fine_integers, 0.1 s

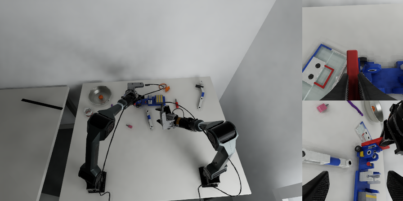R 331 -51 117, 53 71 -46, 59 8 80, 74. L 494 106 89, 65 0 -76, 0 -100 0, 13. Camera -187 15 1029, 57 -2 -82, -4 -100 -1
33147,-5082,11652,13449,22288,15751,7407,49414,10635,8895,-29451,36,-10886,1339

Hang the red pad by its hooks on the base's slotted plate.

33147,-5081,11656,13431,22305,15747,7476,49414,10634,8879,-29457,40,-10889,0
